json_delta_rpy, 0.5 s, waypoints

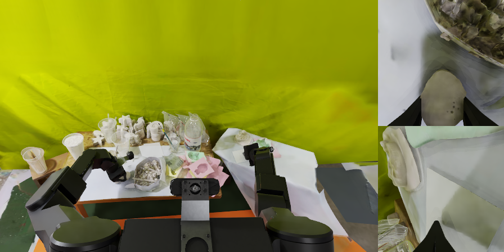R 656 -317 30, 71 25 -66, -62 -23 -75, 0. L 523 287 22, 17 -29 -94, -87 -50 0, 42. Camera -175 36 961, 74 -5 -67, -4 -100 3

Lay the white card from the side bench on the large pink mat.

{"right": {"position": {"x": -9.8, "y": 5.6, "z": -14.1}, "rotation": {"roll": 0.7, "pitch": 0.8, "yaw": -0.3}}, "left": {"position": {"x": -0.3, "y": 0.7, "z": -2.5}, "rotation": {"roll": 0.1, "pitch": 0.3, "yaw": 0.0}, "grip": 0.74}}
